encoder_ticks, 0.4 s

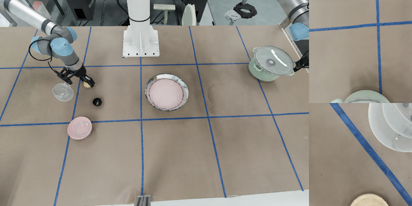R joints 29 -86 107 -69 109 107, 340 -345 11, 0 0 -100, -61 -79 0, 77. L joints -89 -86 -100 -82 -131 4, 446 834 234, -6 9 -99, -6 -99 -9, 87. Camera 857 24 807, -41 6 -91, 6 100 3
2375,1068,3260,1258,3287,3261,77,1034,1071,915,1114,560,2096,87

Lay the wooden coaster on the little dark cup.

2372,1070,3251,1266,3284,3264,77,1034,1071,915,1114,560,2096,87
